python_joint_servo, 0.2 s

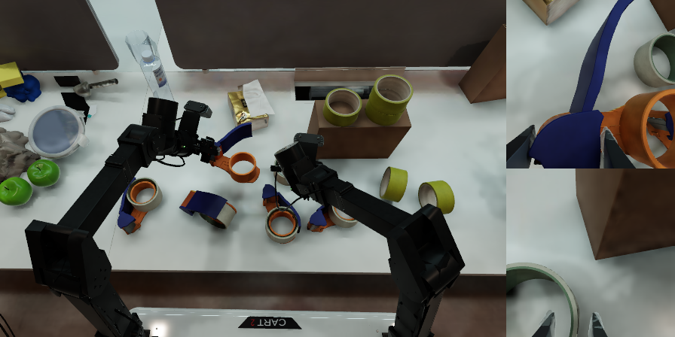R joints 34 112 75 -21 30 35, 437 -108 68, 66 -14 -74, -18 -98 3, 23. L joints -11 103 88 -39 22 7, 443 142 152, 41 -49 -77, -48 -83 27, 40. Camera -2 5 852, 48 3 -88, 2 -100 -3
right.servo_j([0.590, 1.960, 1.308, -0.369, 0.531, 0.606])
right.gripper.move(0.023)
left.servo_j([-0.199, 1.801, 1.531, -0.683, 0.391, 0.116])
left.gripper.move(0.040)

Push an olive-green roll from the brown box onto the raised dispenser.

right.servo_j([0.582, 1.865, 1.342, -0.517, 0.562, 0.654])
left.gripper.move(0.000)
